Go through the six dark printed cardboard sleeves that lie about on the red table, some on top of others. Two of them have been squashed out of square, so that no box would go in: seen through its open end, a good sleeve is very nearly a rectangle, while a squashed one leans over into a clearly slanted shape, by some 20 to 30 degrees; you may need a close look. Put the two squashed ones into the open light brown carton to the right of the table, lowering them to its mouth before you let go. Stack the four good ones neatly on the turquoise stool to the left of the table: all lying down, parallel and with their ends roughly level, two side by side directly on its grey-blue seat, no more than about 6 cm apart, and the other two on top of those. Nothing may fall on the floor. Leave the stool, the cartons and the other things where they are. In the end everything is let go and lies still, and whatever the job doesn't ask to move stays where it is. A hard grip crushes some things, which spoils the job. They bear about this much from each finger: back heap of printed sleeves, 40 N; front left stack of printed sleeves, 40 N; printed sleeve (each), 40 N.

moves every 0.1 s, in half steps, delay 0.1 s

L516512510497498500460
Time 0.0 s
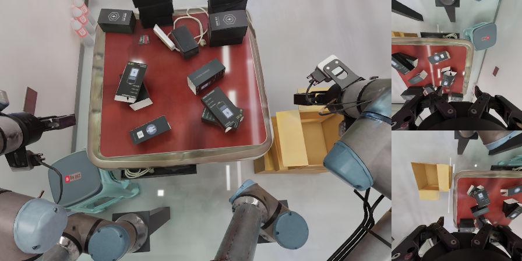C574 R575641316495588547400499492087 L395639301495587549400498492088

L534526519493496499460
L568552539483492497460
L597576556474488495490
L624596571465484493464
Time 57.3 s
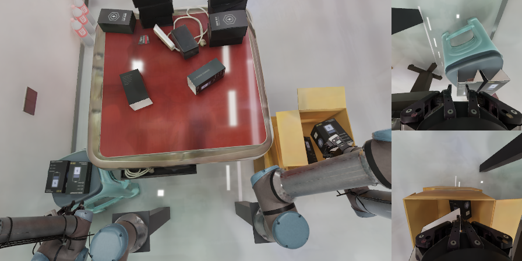C574 R653773296499597523400500497003 L333784237495571570400494500040

R504516501
R503508500
R503502500
hold
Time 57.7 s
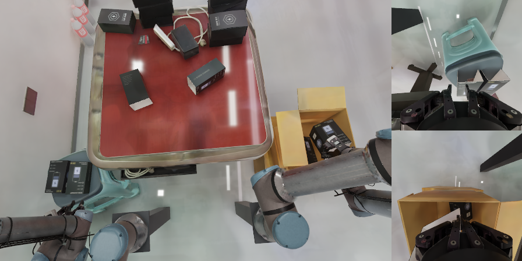C574 R653775296499597523400500497003 L333784237495571570400494500040

R503498500499500499538
R503498500500500500538
R503498500500500500538
R500498500500500500538
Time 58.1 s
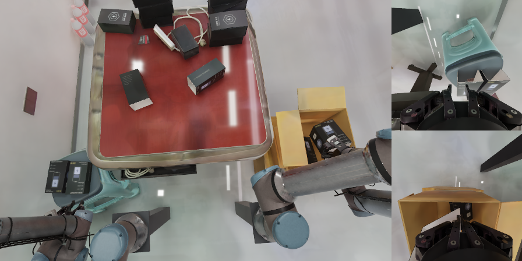C574 R653775296499597522400500497010 L333784237495571570400494500040

R500498500500500500530
R500498500500500500515
hold
hold
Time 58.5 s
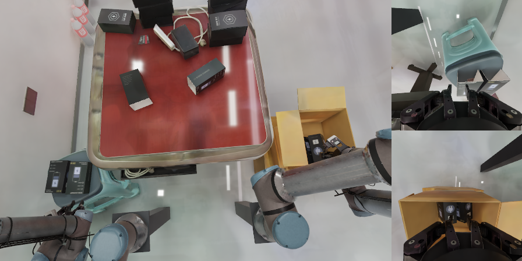C574 R654775296499597522400500497040 L333784237495571570400494500040

hold
hold
hold
hold
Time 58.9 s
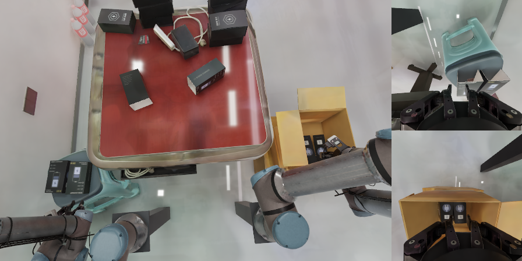C574 R654775296499597522400500497040 L333784237495571570400494500040

hold
R500480500 L500484517
R500458500 L498468534
R500416500 L499434569
R497380500 L501406599
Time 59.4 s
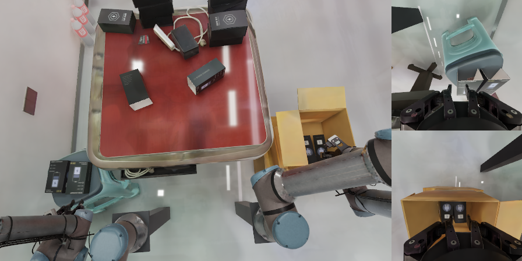C574 R654772296499597522400500497040 L332782240495571570400494500040

R497356500 L504382627500496500500
R497346500 L507366647501494499500
R497354500 L514358660501488499500
R499368499 L522356667501486496500
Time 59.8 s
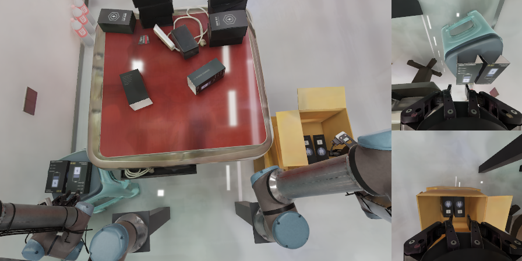C574 R654755296499597522400500497040 L333767255495571570400494498040

R497394500 L532356671501482496500
R499416499 L540358674501478496500
R500444500 L553364675503476494500
R500466500 L564370675503474494500
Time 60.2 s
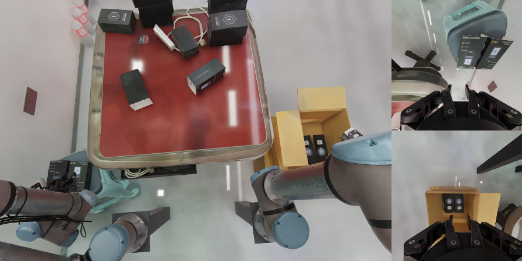C574 R653743296499597522400500497040 L336750276491571569401496491040

R500482500 L583380673503472494500
R500492500 L599392673503472494500
R501496501 L622414664503472494500
L643432657503472494500
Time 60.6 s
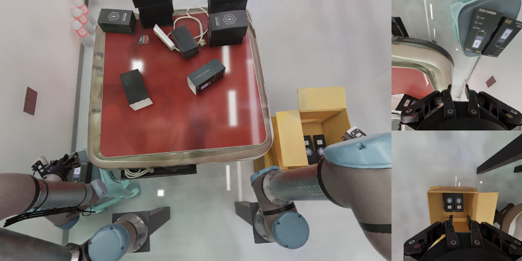C574 R653741296499597522400500497040 L346737297484571568402498480040

L664458641503474494500
L680478628503474494500
L689492618503476494500
L694502614504478496500
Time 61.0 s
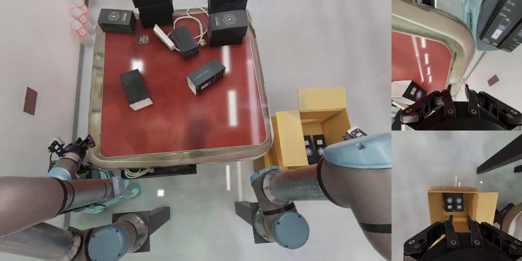C574 R654740296499597522400500497040 L365732314479571567405501469040

L695502612503484497500
L696502614501490499500
L687496613503494500500
L677492608
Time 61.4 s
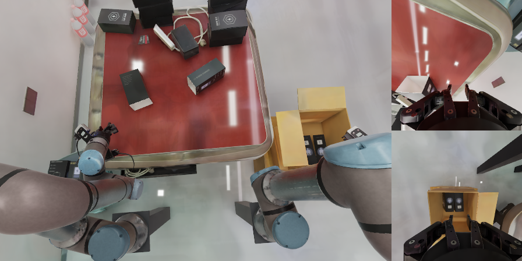C574 R654740296499597522400500497040 L388733328475571566407502463040

L652490599
L631486589
L601488571
L577488556
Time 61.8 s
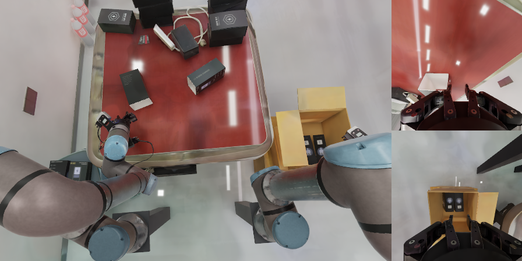C574 R654740296499597522400500497040 L406731340475571566407503462040

L550492538
L530494524
L516496513
L509498506
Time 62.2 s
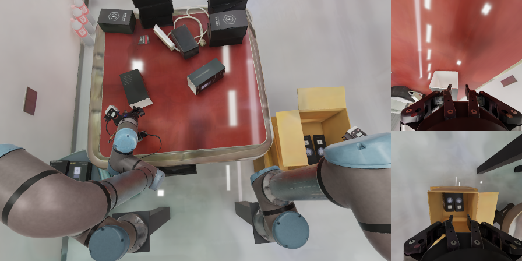C574 R654740296499597522400500497040 L412730344475571566407503462040

L503500503
hold
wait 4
L499526507
L496550516500502500500
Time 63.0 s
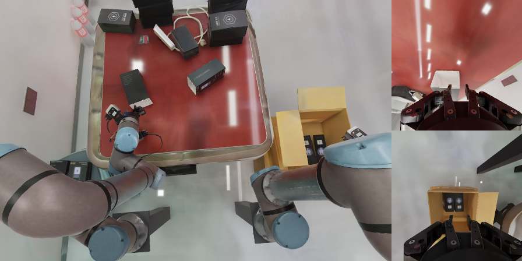C574 R654740296499597522400500497040 L412731344475571566407502462040

L490572533
L485586547499504499500
L481584554
L478578557
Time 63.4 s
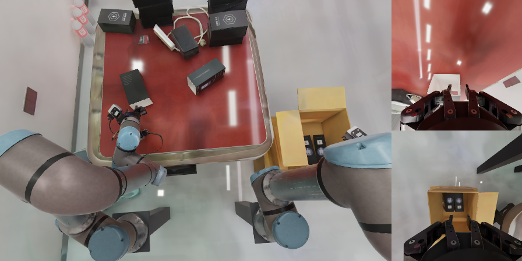C574 R654740296499597522400500497040 L411739349476571566407502463040

L481564548
L482550541
L489534528
L492520517
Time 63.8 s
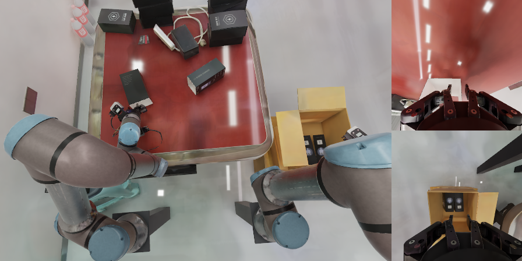C574 R654740296499597522400500497040 L409746354476571566407503464040

L496512510
L497506506
L499504501
hold
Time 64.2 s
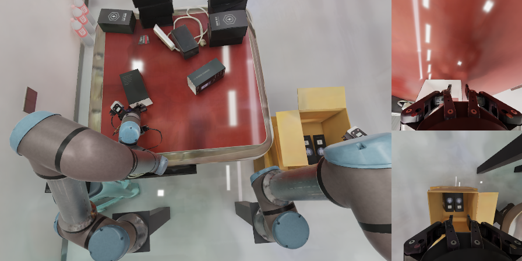C574 R654740296499597522400500497040 L409748356476571566407503464040

hold
L499500501500500500460
L499500501500500500460
L499500501500500500460
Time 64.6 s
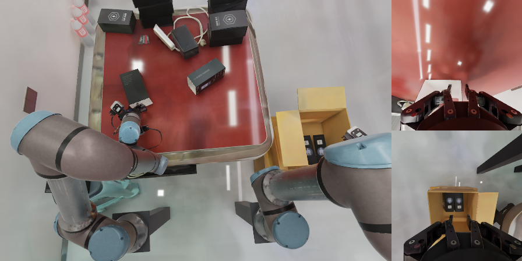C574 R653740296499597522400500497040 L409748356476571566407503464040

hold
L500500500500500500471
L500500500500500500486
hold
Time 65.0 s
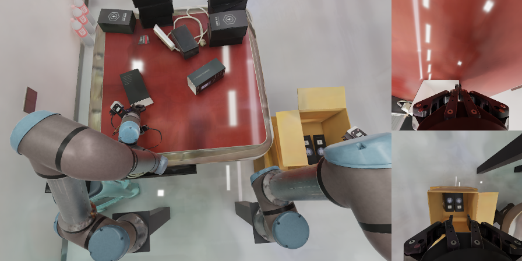C574 R653740296499597522400500497040 L408748356476571566407503464003

hold
L500478500
L500456500
L500430500
L500410500
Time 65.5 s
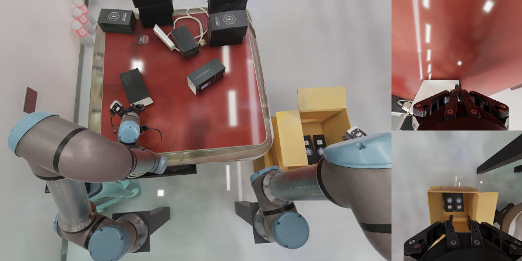C574 R653740296499597522400500497040 L408745356476571566407503464003

L500414500
L500424500
L500448497
L500466497
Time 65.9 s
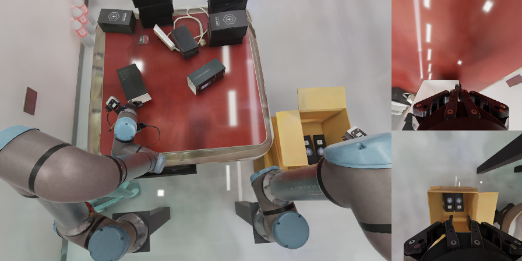C574 R653740296499597522400500497040 L409735356476571566407503464003

L500482497
L500490500
L500494500
hold
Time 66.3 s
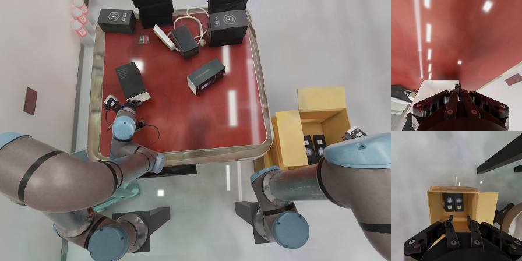C574 R653740296499597522400500497040 L408733356476571566407503464003

hold
hold
hold
hold
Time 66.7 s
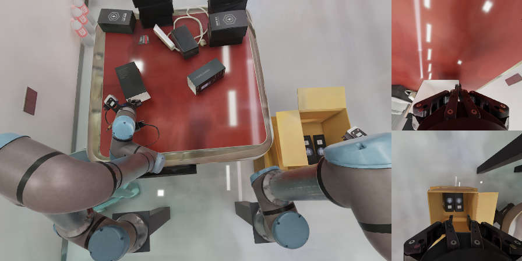C574 R653740296499597522400500497040 L408733356476571566407503464003

hold
L480502486
L459502471
L419502440500504500498
L383502416
L353502393500508500498
L335502377500510500498
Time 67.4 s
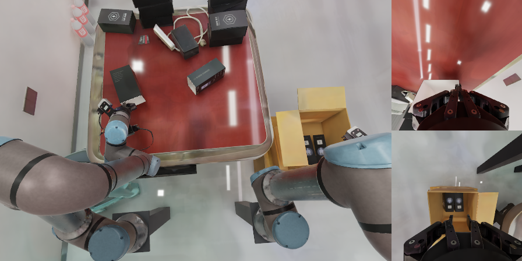C574 R653740296499597522400500497040 L398733349477571566406503465003

L323504366501512501498
L317504361501512501498
L317506358501514501498
L317510355500514500498
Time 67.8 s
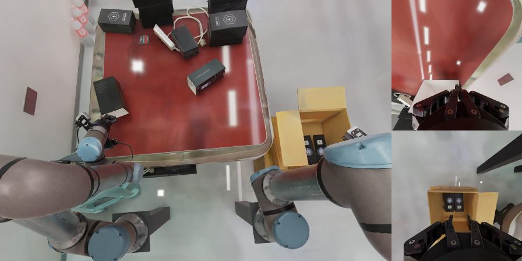C574 R653740296499597522400500497040 L376733333480571568405503470003

L319512353500514500498
L320514352500516500498
L319516351500516500498
L320518349500516500498
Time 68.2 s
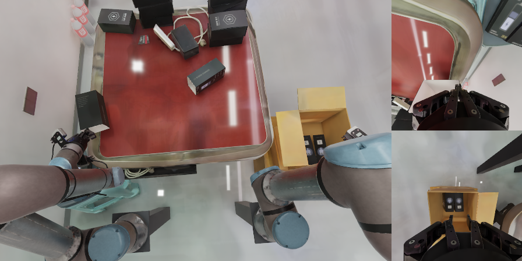C574 R653740296499597522400500497040 L354735316485571568403503476003

L320522349500516500497
L322526348500516500498
L323532349503516500498
L323538349503516500498
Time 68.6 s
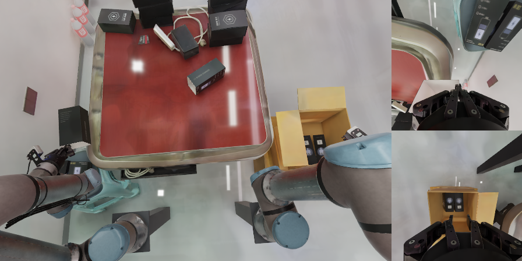C574 R653740296499597522400500497040 L333738298489572569402502482003

L324548351503516500498
L327558351501516499498
L330572353501514499498
L333582356501514499498
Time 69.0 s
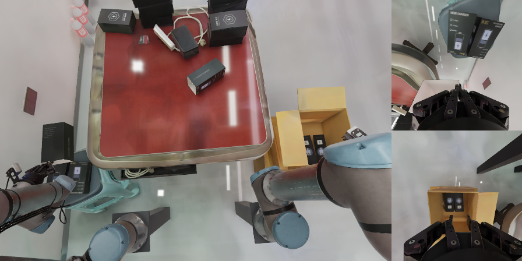C574 R653740296499597522400500497040 L312744281494571570401502489003

L339596362500514500498
L344608365500512500498
L356616376500512500498
L367622384500510500498
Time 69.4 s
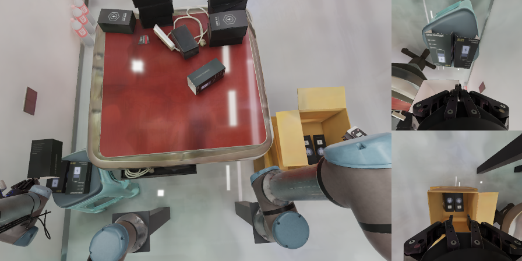C574 R653740296499597522400500497040 L292755265498571570400502495003

L393628406501508499498
L417632425501508499498
L446632450501506499498
L469628469
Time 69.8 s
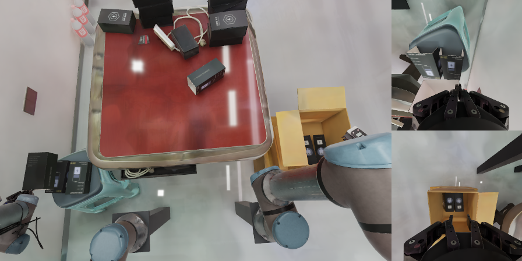C574 R653740296499597522400500497040 L279770254501571570400503498003

L486616483
L494604492
L499582496
L500566497
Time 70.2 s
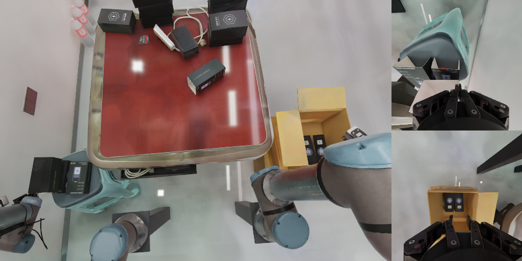C574 R653740296499597522400500497040 L277783252502571570400503499003

L501546499
L501530499
L501518499
L501510499
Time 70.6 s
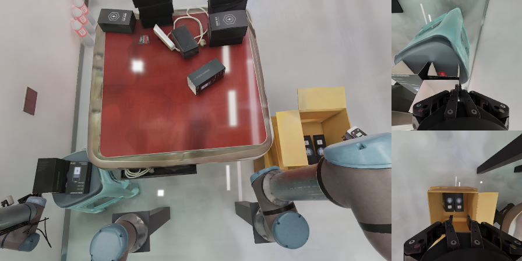C574 R653740296499597522400500497040 L277788252502571570400503499003

L501506499
L501504499
hold
hold
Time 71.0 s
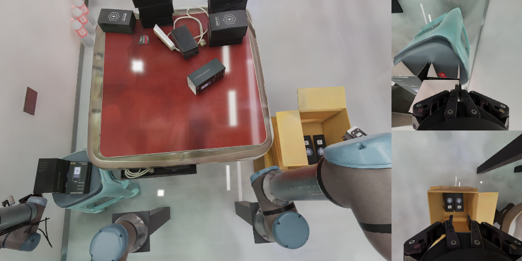C574 R653740296499597522400500497040 L277789252502571571400503499003

hold
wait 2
L500498500500500500538
L501496499500500500538
L501496499500500500538
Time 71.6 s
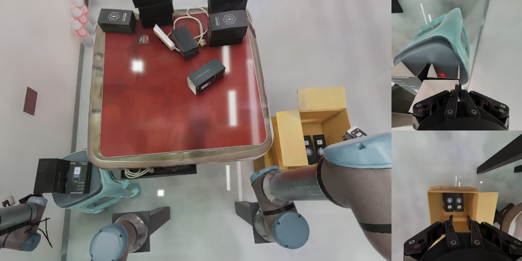C574 R654740296499597522400500497040 L277789252502571571400503499003

L501496499500500500538
L499496499500500500527
L499496499500500500512
hold
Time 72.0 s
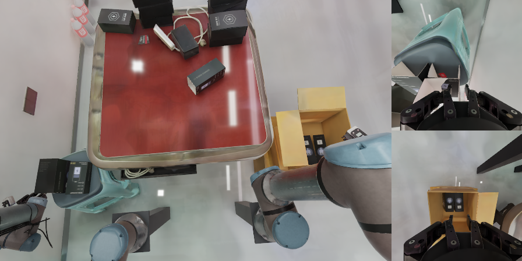C574 R654740296499597522400500497040 L278789252502571571400503499040

hold
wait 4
L500484483
L500466466
L506428436500502500500
